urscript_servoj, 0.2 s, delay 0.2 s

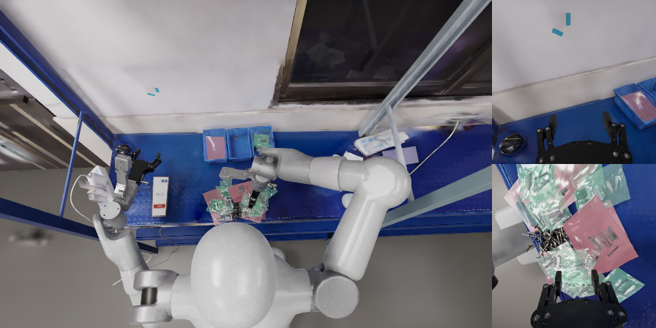R joints 115 24 -128 -105 104 53 14, 318 -45 60, -14 15 -98, 94 -30 -18, 45. L joints 8 19 -30 -125 -14 48 -36, 463 333 197, 93 -23 -27, -24 -97 -1, 71. Camera 37 -11 1163, 36 -1 -93, -3 -100 0
servoj([2.0005, 0.4193, -2.2373, -1.8364, 1.8108, 0.9172, 0.2388]) # right
rq_move(93) # right
servoj([0.1399, 0.3362, -0.5182, -2.1813, -0.2408, 0.8298, -0.6307]) # left
rq_move(0) # left

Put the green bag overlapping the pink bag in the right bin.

servoj([2.1233, 0.4440, -2.2260, -1.8323, 1.6150, 0.9109, 0.4519]) # right
rq_move(131) # right
